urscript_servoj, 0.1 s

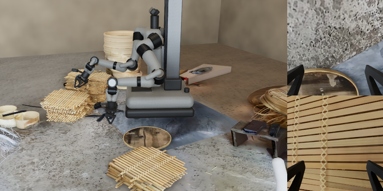R joints 4 -28 3 -100 -7 67 5, 617 -65 190, 59 17 -79, -14 -94 -31, 90. L joints 25 55 23 -121 40 85 -19, 330 392 118, 7 -12 -99, -5 -99 12, 90. Torso joints 11. Base. Camera 188 2126 908, -4 -94 -34, -100 4 0
servoj([0.0672, -0.4866, 0.0555, -1.7373, -0.1146, 1.1679, 0.0787]) # right
rq_move(0) # right
servoj([0.4304, 0.9603, 0.4087, -2.1082, 0.7064, 1.4774, -0.3308]) # left
rq_move(1) # left
set_torso([0.011])
set_base([0.000, 0.000, 0.0000])

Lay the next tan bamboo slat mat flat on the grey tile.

rq_move(2) # right
servoj([0.3838, 0.8833, 0.4113, -2.1435, 0.7797, 1.4652, -0.2592]) # left
rq_move(2) # left
set_base([0.000, 0.000, 0.0004])
